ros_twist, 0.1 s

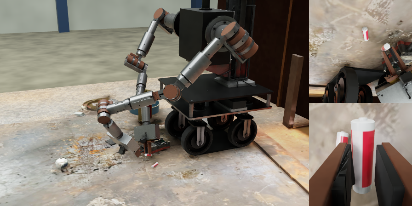R 329 112 72, 12 51 -85, 61 -71 -34, 13. L 461 264 176, -52 -30 -80, 43 -90 6, 72. Camera 867 1671 958, -33 -88 -34, -94 35 0

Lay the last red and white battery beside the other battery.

right_twist: {linear: {x: 0.030, y: 0.055, z: -0.062}, angular: {x: 0.00, y: 0.00, z: 0.00}}
right_gripper: {position: 0.010}
left_twist: {linear: {x: 0.000, y: 0.000, z: 0.000}, angular: {x: 0.00, y: 0.00, z: 0.00}}
left_gripper: {position: 0.072}
